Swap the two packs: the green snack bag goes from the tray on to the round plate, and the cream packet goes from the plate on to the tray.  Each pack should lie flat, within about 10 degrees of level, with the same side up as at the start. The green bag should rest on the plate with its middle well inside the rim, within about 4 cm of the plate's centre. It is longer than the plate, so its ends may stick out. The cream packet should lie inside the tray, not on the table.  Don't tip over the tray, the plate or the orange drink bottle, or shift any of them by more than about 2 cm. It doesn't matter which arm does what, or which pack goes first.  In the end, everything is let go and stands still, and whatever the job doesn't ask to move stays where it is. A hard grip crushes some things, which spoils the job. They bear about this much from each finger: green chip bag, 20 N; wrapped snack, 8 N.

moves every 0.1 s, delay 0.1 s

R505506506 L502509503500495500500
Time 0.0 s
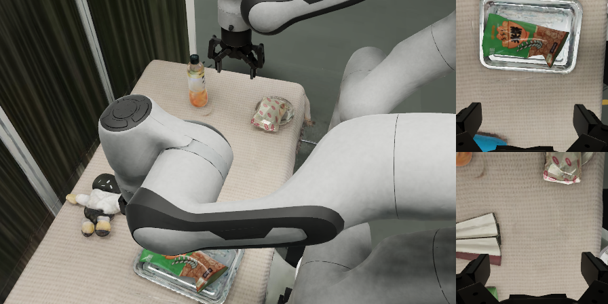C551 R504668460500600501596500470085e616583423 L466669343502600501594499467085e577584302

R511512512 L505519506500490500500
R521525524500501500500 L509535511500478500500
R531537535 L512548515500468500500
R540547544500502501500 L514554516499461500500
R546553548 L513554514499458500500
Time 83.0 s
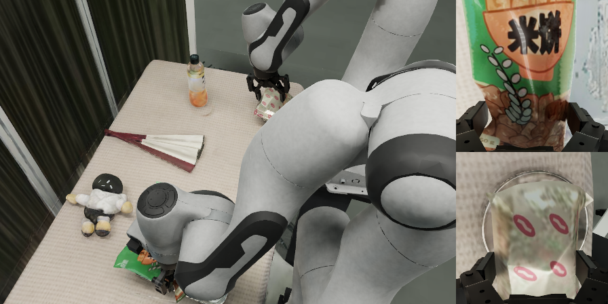C551 R535725496522597492592477468072e575576446 L469718339501600502549498587074e551576324

R454484476500489501500 L488487441
R449494470500488500500 L490490442
R449500459499487500500 L494493450
R449503450499486499500 L496495458
R453505440498484499500 L498496474
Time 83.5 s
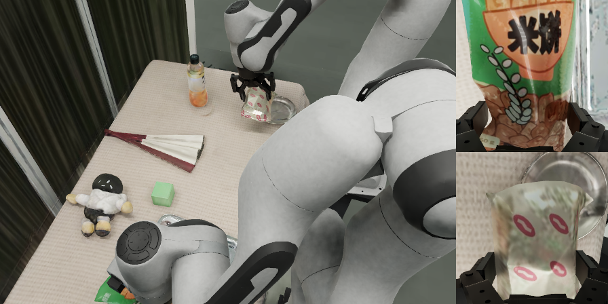C551 R520718486521598498596479483072e579575441 L464714319500600502549499587074e552576323

R455506433498482499500 L499497486
R459506429498480499500 L500498493
R463505427499480499500 L500498496
R466505425499479499500 L500498496
R468505424498479498500 L500498497
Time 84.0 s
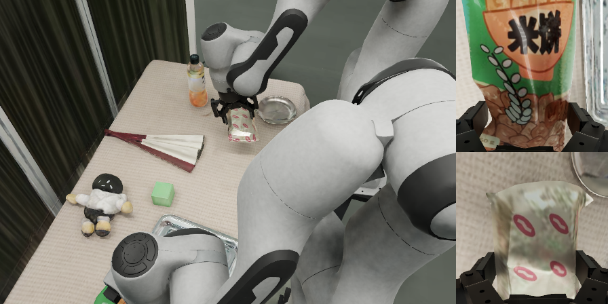C551 R507718465521598503598479506072e576575437 L463714315500600501550499587074e552576322

R469506423498479498500 L500499498
R469506422498478498500
R469507421498478498500
R469507420498478498500
R470508419498479498500
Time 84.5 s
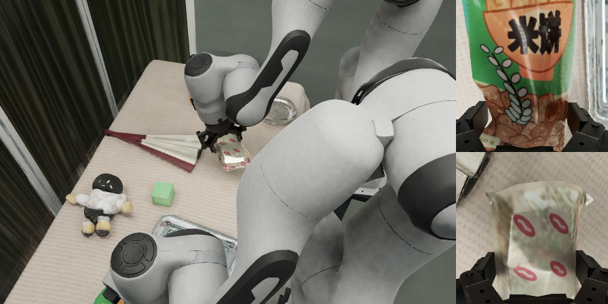C551 R496718436519598511590479538072e571576432 L463714314500600500551500586074e552576322

R470508418498479497500
R470509418498479497500
R470509418498479497500
R470510419498479497500
R470511419499480497500
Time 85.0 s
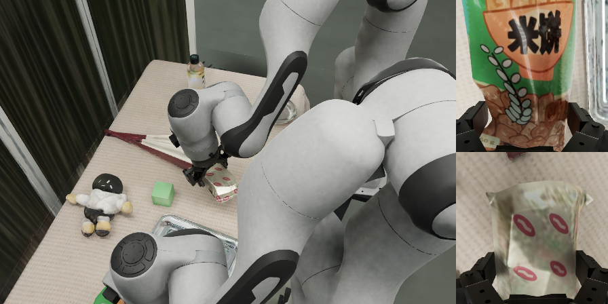C551 R487717408514598516576479562072e562578427 L463714314500600500551500586074e552576323

R470511419499480496500
R470512417499481496500
R471513418499483496500
R472515419499485497500 Le500501506
R475522427499488497500 Le500501506
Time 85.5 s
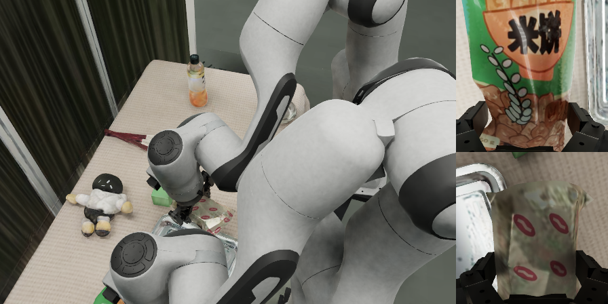C551 R477716382511598519558478579072e550583421 L463714314500600500551500586074e552576323

R478529434499490497500
R484540447499493496500
R488548457499495496500
R492549469499498497500
R495546476499499497500
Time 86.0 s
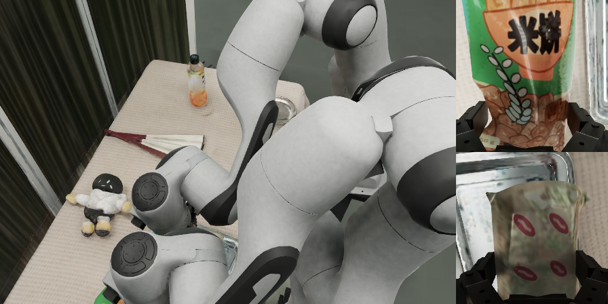C551 R471722365509597521548478585072e539590414 L463714314500600500551500586074e552576324

R496540480
R496535482
R496526483
R497520483497500501500
R498516483497500501500
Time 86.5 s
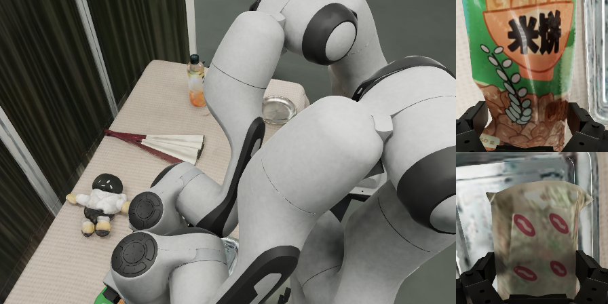C551 R470733363512597522547475585072e531597412 L463714314500600500551500586074e552576324

R499514484497500501500
R500513484
R500513485
R500512487
R500510491
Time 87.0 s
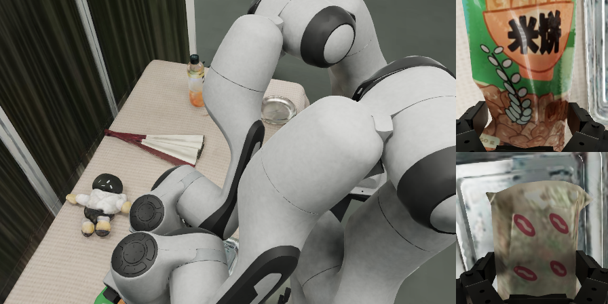C551 R469734361511597521547477585072e530598411 L463714314500600500551500586074e552576324

R499506495
R499502499
hold
R500497501
R501497501
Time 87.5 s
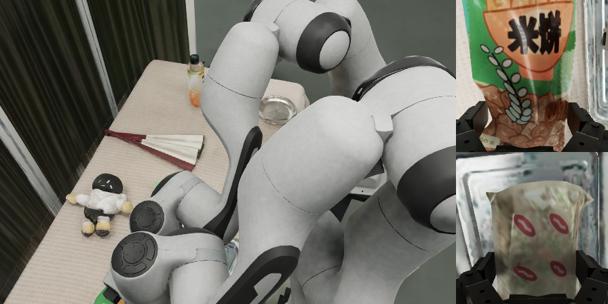C551 R469737359511597520547478585072e529599410 L463714314500600500551500586074e552576324

R502498501
R502498501
R502498501
R502498501
R502498501
R502498501
R502498501500500500513
R502498501500500500513
R502498501500500500509
R503499501
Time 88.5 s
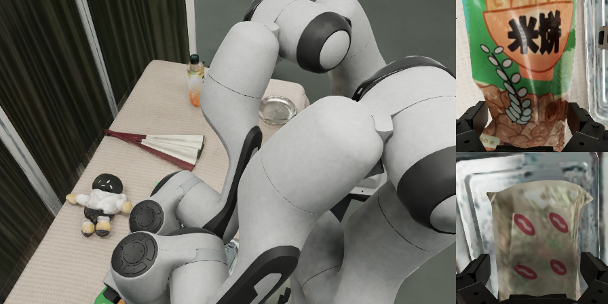C551 R469737359510598520547478585084e529599410 L463714314500600500551500586074e552576324

R503493501
R503487501
R502472501
R503459501
R505441506
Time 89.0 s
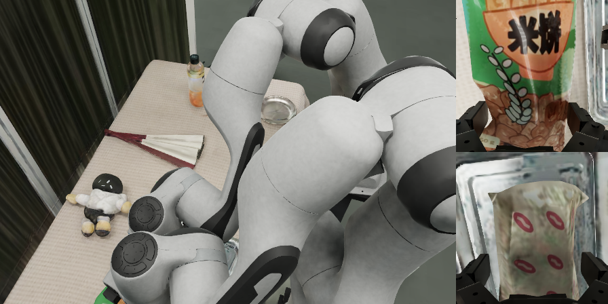C551 R468732359510598519548479585085e532597411 L463714314500600500551500586074e552576324

R507428511
R512423523
R516422534
R522429547501498498500 L501500510
R527435556501498498500 L502500520
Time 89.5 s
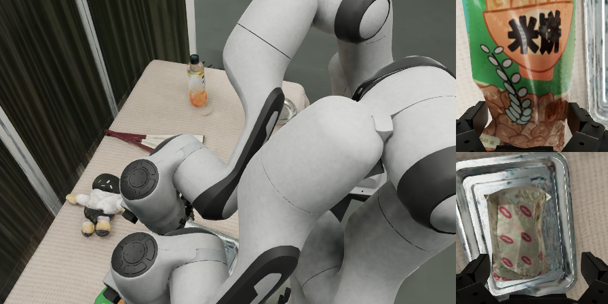C551 R470707363510598519549479585085e545586416 L463714314500600500551500586074e553576324

R530441562 L504501541
R532444564 L506501559
R532444565 L510501574
R532444564 L513501582
R532443564 L516501585
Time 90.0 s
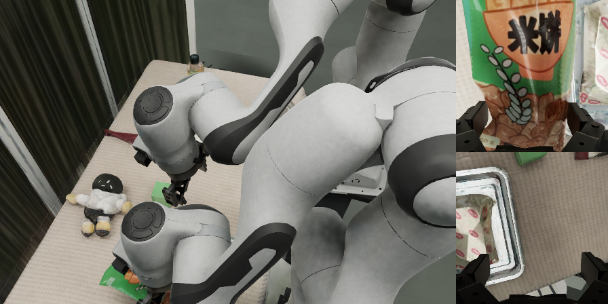C551 R477687382511597519549478584085e566577424 L465714328500600500552500585074e554576325

R531443563 L518500586
R531443562 L521500586501497499500
R531444561 L524501586501497499500
R530444561 L528503586501497498500
R530445560 L532505586502497497500
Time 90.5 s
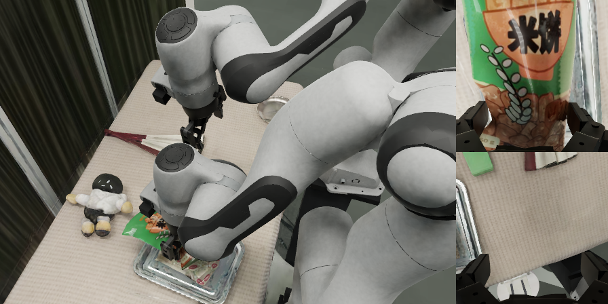C551 R488663407511597520549477584085e593576430 L473714361497600498553503585074e558577327

R529445561 L536506586502497497500
R528445562 L540506586502496496500
R527444563501497500500 L542506585502496496500
R526442564502497500500 L544505585502497497500
R524440563502497499500 L544505584502498497500
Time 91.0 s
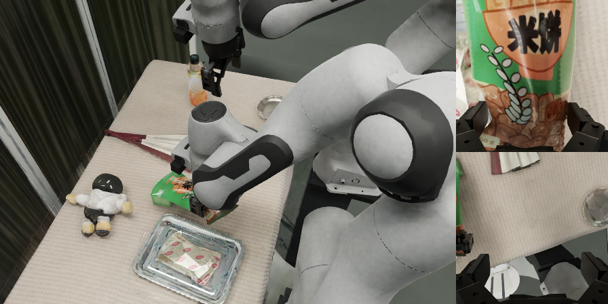C551 R499644429511598518549480585085e610580433 L488715389497600498552503585074e555578330

R523439563502498499500 L544505585502498497500
R521443559502498499500 L541505582503497496500
R513460541502498498500 L529503566505496495500
R512464538502498498500 L529502567506496493500
R506476525502498497500 L520502551506496493500
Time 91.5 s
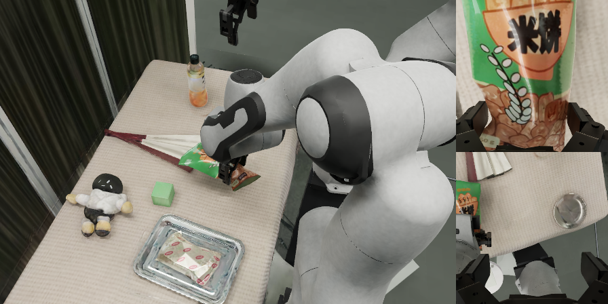C551 R507625449509598517549481585085e618583434 L503716413494600496553507584074e542578335

R505478524503499497500 L529504560505496493500
R505478524503499497500 L538505568503496493500
R504482520502499497500 L546506577502497494500
R502486516502499497500 L550508583500497494500
R501489512502499497500 L549510583499497495500
